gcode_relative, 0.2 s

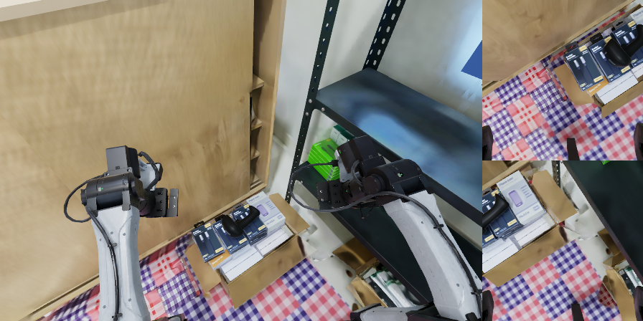R 275 -194 685, 43 0 -90, 0 -100 1, 98. L 272 291 688, 44 -1 -90, 0 -100 1, 98. Camera -90 72 1264, 66 -1 -75, -4 -100 -2

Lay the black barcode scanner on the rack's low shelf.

T1 G91 G1 X9.3 Y5.9 Z-5.8 A0.9 B0.1 C-1.4 S98.2
